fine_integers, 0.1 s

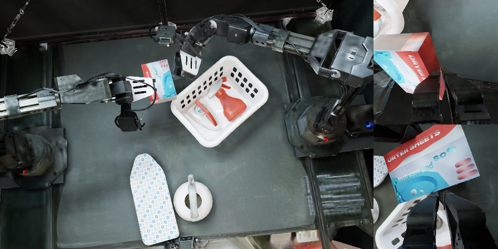R 174 -15 169, -22 57 -79, 93 -14 -35, 0. L 152 80 168, 33 -29 -90, 8 96 -29, 0. Camera -194 -23 1018, 24 -2 -97, -11 -99 -1
17371,-1486,16896,-19801,-15369,-2454,0,15175,8013,16848,369,27668,-4233,0

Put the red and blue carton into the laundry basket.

15547,-4526,16691,-20646,-14607,-2685,0,14153,3270,16811,2185,27642,-4715,0
